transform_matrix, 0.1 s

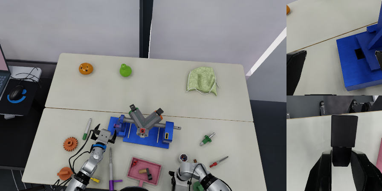R 142 -165 47, -24 16 -96, 12 98 14, 20. L 381 185 80, 93 -11 -34, -22 -94 -28, 81. Camera 39 -18 1109, 47 3 -88, 6 -100 0
right matrix: -0.964 0.120 -0.236 0.142 0.082 0.983 0.162 -0.165 0.252 0.137 -0.958 0.047; gripper: 0.020
left matrix: 0.289 -0.215 0.933 0.381 -0.333 -0.936 -0.113 0.185 0.898 -0.278 -0.342 0.080; gripper: 0.081

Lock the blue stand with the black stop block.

right matrix: -0.816 0.505 -0.281 0.148 0.365 0.828 0.427 -0.121 0.448 0.246 -0.859 0.059; gripper: 0.000
left matrix: 0.289 -0.214 0.933 0.381 -0.333 -0.936 -0.112 0.185 0.898 -0.278 -0.342 0.080; gripper: 0.082
